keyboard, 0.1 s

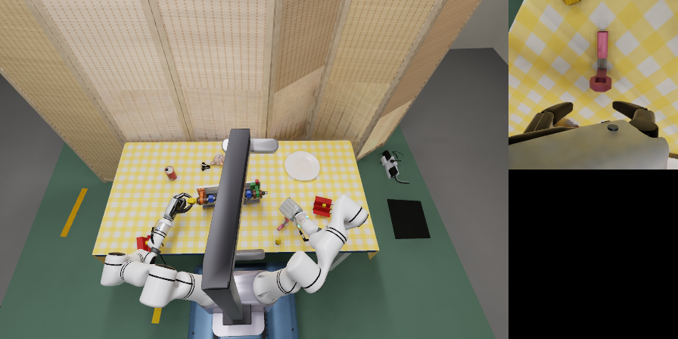R 190 1274 530, 23 97 7, -69 11 72, 49, tips -7 66 135, -6 134 142, -14 89 85, -32 88 81, -51 93 79. L -287 1174 555, 95 -25 17, -19 -3 98, 25, tips 13 72 133, 16 121 140, 20 86 84, 37 87 77, 56 94 73. Camera 1365, 1 85 53, 100 -1 0

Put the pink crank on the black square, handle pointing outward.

R> a2 f3 l1 z3 L> x25
